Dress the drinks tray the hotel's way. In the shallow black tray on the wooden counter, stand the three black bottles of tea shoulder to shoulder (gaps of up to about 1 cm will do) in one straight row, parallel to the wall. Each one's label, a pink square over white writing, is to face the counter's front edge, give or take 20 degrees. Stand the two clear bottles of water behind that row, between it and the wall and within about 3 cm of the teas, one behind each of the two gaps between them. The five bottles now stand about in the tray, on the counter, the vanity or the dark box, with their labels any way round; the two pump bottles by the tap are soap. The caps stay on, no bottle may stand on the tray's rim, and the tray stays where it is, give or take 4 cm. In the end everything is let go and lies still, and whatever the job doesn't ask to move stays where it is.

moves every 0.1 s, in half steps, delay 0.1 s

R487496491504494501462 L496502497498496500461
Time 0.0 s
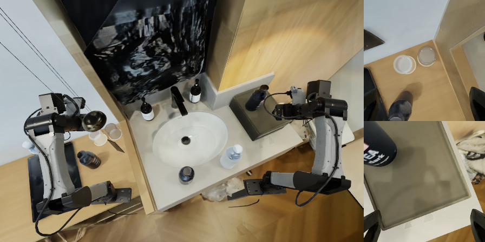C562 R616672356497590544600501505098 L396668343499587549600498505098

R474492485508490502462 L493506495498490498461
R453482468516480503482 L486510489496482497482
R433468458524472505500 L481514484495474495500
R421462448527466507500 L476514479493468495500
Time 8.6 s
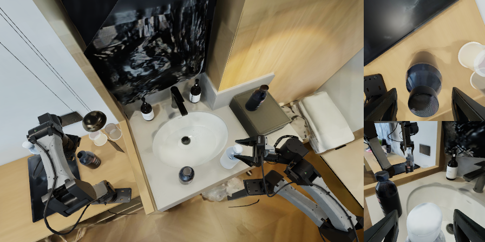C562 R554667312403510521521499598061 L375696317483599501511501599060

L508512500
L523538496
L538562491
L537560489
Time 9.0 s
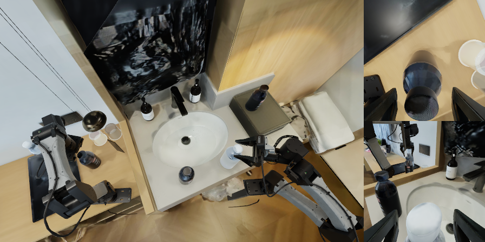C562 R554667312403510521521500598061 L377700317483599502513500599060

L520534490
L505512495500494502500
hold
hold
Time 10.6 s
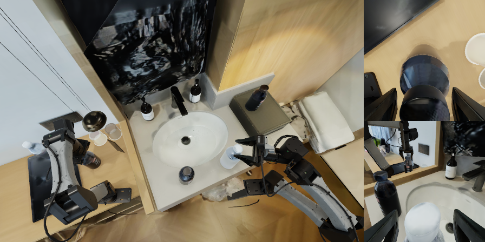C562 R554667312403511522522500598050 L381706316483598502511500599050

R501482496505498505461 L492482509507500505460
R501484496506500503470 L493484507505500505461
R501484496506500503470 L493484507505500505461
R502484498506500503471 L493484507505500505461
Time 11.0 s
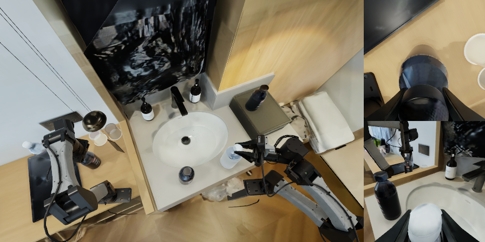C562 R554666312403511522522500598031 L381706316482598502511500599039

R503484496506500503490 L493484507505500505490
R503484496506500503490 L493484507505500505490
R501484496506500503490 L493484507505500505490
R503484496506500503490 L493484507505500505490
R503484496506500503490 L493484507505500505490
R503484496505500505490 L493486505505500505490
R503484496505500505490 L497492504
R503484496506500503490
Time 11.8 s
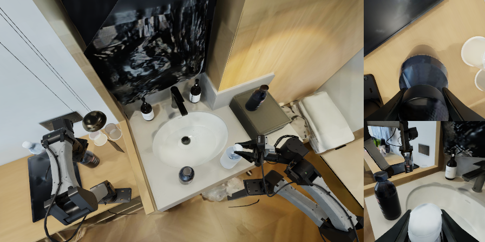C562 R554666312403511522522500598031 L380704316480598504511498599039

R503484496506500503490
R503484496505500505490
R503466494509500506490 L499494504
R505448493513500509490 L499490504
R501414496514500511490 L495462505504502501490
R494380497518498514490 L493440505
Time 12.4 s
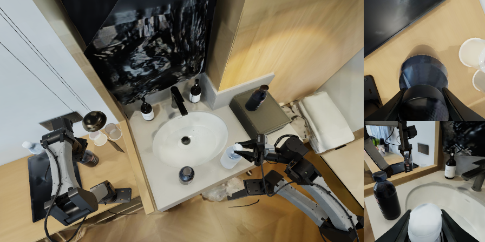C562 R553666313403512523523500597031 L380702317479598505511497599039

R474376507517498516490 L480446498500508500490
R454396516516496513490 L471466494498514500490
R442420525512498512490 L466484485493520497490
R464440519510502510490 L480496488491520494490
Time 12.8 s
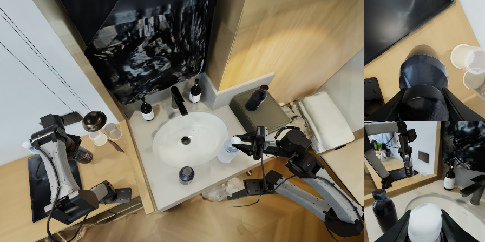C562 R547654316403509521521498598031 L376693316476597509513494599039

R464438517510504512490 L480500490493522493490
R454430517511502514490 L478502490496524491490
R439418519513500519490 L470502486495526493490
R459426512513500517490 L481502494495524493490
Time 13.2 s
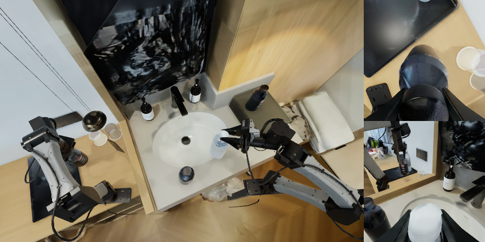C562 R536654322403513521521499598031 L371691313476597508519497598039

R461430513511502516490 L480502496495526493490
R453424513511502516490 L476502495498526491490
R437416518511502518490 L469500490498526491490
R457420510511502518490 L479502494499524494490
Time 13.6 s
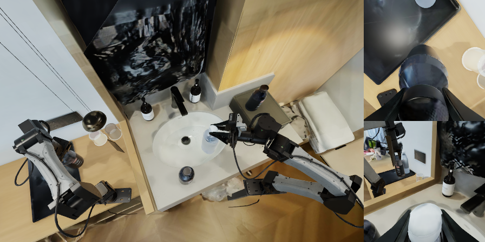C562 R526653327403513522522499598031 L366690311477597508527499596039

R457422510511502518490 L478502496499526494490
R451420511510502520490 L476502495500526492490
R434414516512502521490 L467500492502528492490
R458420508510502520490 L476502495502524492490
